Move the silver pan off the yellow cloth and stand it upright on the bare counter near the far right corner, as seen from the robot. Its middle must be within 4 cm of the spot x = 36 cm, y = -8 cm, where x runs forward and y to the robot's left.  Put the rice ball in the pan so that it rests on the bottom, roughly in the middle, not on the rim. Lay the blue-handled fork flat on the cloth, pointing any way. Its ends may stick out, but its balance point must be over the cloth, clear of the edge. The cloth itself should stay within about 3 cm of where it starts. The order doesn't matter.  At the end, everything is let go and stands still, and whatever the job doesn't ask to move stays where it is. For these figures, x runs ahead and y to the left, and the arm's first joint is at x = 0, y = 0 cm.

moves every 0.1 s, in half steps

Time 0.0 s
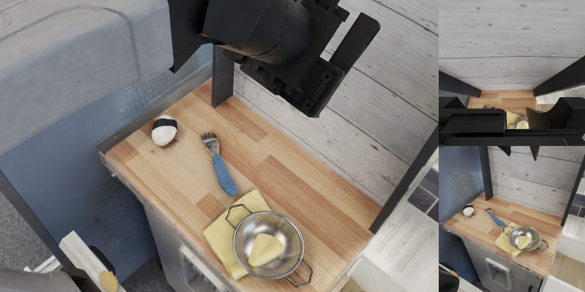C555 R522590337555567549566501425073

R494520481507512504500
R486540460513522509500
R478564442519534515495
R475580432521538521495
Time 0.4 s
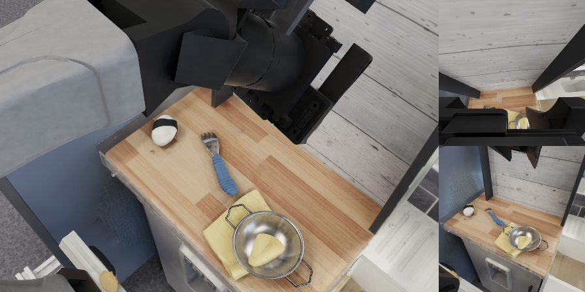C555 R521594330559565548558507419067

R484564455516530518500
R484562461520528517500
R482562462524530518500
R483558465520524517500
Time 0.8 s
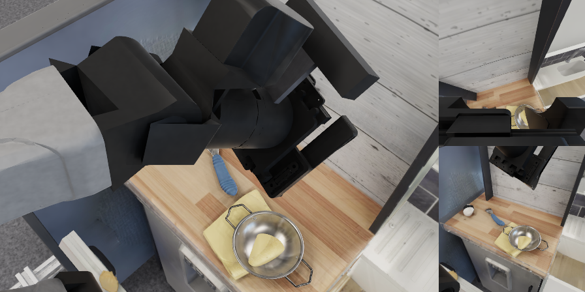C555 R519602322563564544543517412067

R478564461518526519495
R478566463522528518495
R477562467518524518500
R473568460519526521500
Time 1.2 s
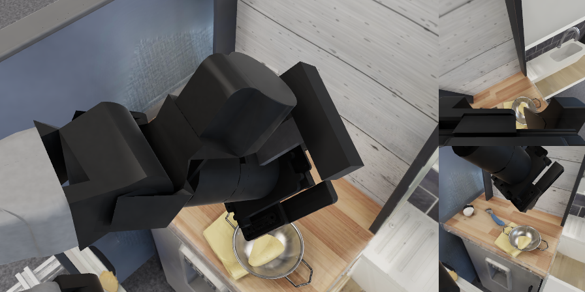C555 R517608315566563540529527408061

R475568459523528520500
R477564465518522519500
R472570463519524521494
R472568464521524521494
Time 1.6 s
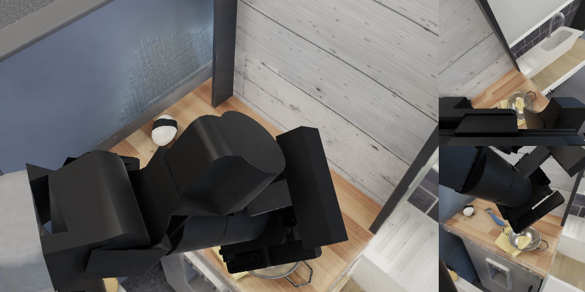C555 R515615307569563536514537408055

R473564466518522519500
R470564469519520521500
R472558477518516519500
R472562475518516519500
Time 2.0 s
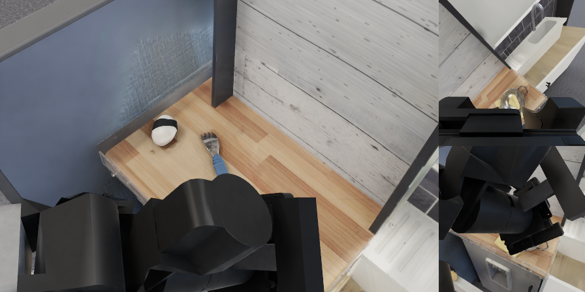C555 R513621300571563532500545411055

R471558482516512518500
R475544493513506517500
R478540496511504515495
R478540496511504515495
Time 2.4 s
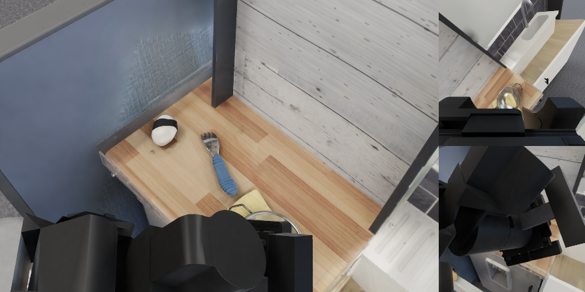C555 R512624297571563531494549413049

R475544495511506515500
R475544495511506515500
R475540495510504514500
R477542494509506516500
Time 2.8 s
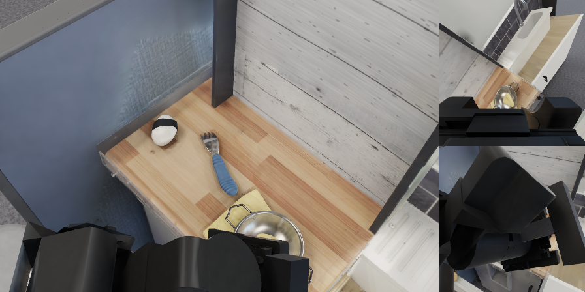C555 R512626295571563530489552415049

R476540497508504514500
R477538501507500515500
R478534503506500513500
R478532504504498513500
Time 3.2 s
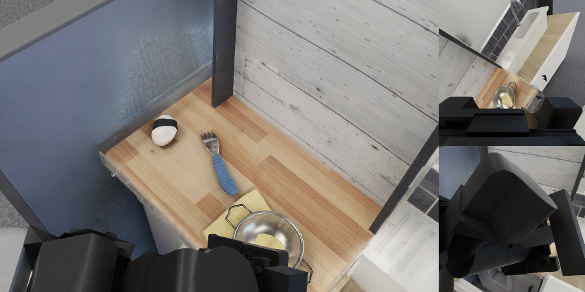C555 R511627294572563529487553416049

R479532506504498513500
R479534506504498513500
R479532506504498513500
R483528505503498511500
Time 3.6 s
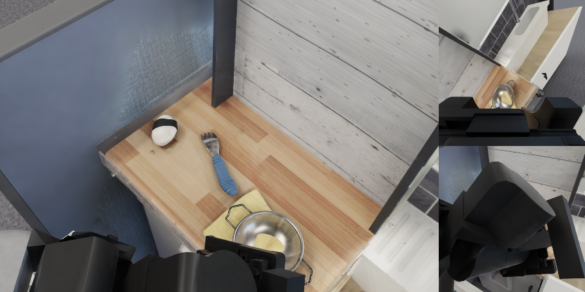C555 R510629295570565530487553417049

R489516503502500508500
R492508500
R494506500
R496504499
R496504499
R496504499
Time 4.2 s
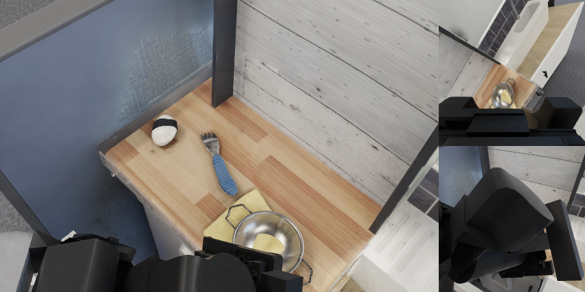C555 R509630295569565531486554417049

R496504499
hold
hold
hold
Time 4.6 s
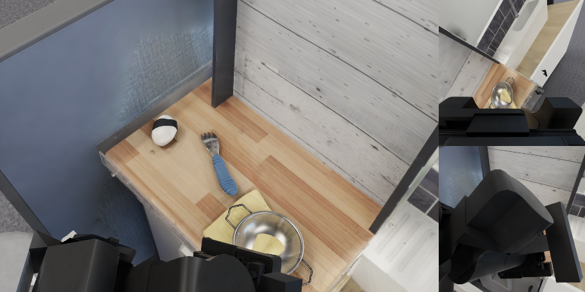C555 R509631295568566531485554417049

hold
hold
R509498508500494513479
R517498516499488525479
R529500518500486534489
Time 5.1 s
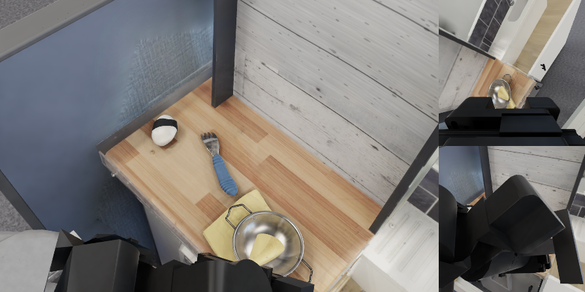C555 R508634296558575532479552417024

R543488518499486525509
R550488514499488517500
R550490514500488515500
R544500516500488515500
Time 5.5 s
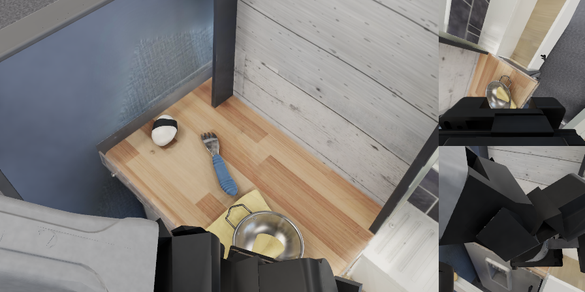C555 R511637297541585535472548417027

R538504516499488511500
R532506515498488509500
R529504512499490504500
R530498510500490500500
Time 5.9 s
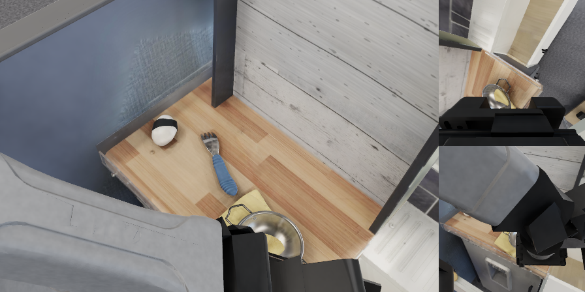C555 R513641299530589536469544416027

R528498508499490498500
R526498509499490498500
R524502510499490498500
R524500510499490498500
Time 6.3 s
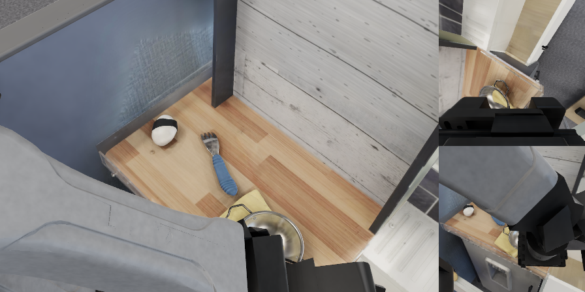C555 R512643299525590536467543416027

R526496509498492494500
R529490506500492492500
R529488506499492490500
R528488504499492490500
